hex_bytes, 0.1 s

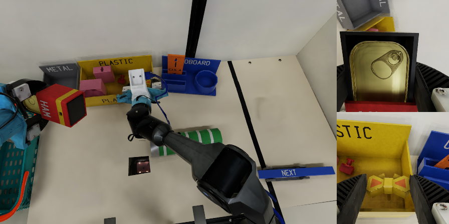R -77 618 397, -6 54 84, 99 -6 11, 55. L -317 467 245, 19 55 81, 11 -83 54, 66. Camera 706, 2 91 42, 100 -2 0

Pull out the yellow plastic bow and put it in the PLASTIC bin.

800800800800800800D61800800800800800800B87
